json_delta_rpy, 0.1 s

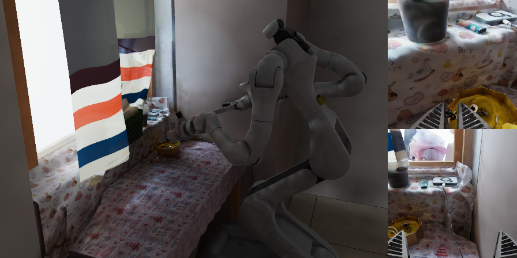R 334 -275 217, 93 -4 -37, -4 -100 1, 119. L 555 -51 94, 75 -43 -50, -49 -87 0, 16. Camera -281 1666 847, 34 -87 -34, -93 -36 0

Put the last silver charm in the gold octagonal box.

{"left": {"position": {"x": -1.5, "y": -15.8, "z": -1.5}, "rotation": {"roll": 0.2, "pitch": 0.5, "yaw": -0.8}, "grip": 0.12}}
